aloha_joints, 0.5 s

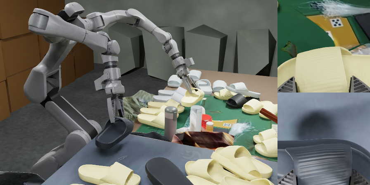R joints 96 -66 -158 -125 -28 28 70, 451 -385 237, 26 -33 -90, 15 94 -30, 77. L joints -60 66 138 -84 -103 25 -6, 660 374 150, 56 -23 -80, -25 -96 10, 79. Camera 1026 -1664 879, -32 88 -34, 94 34 0
[-1.040, 1.157, 2.404, -1.470, -1.800, 0.434, -0.107, 0.66, 1.671, -1.156, -2.760, -2.182, -0.486, 0.484, 1.214, 0.64]

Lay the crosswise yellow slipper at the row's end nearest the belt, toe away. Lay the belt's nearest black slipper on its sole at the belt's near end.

[-1.079, 1.144, 2.428, -1.577, -1.660, 0.426, -0.223, 0.61, 1.561, -1.115, -2.799, -2.188, -0.579, 0.365, 1.128, 0.59]
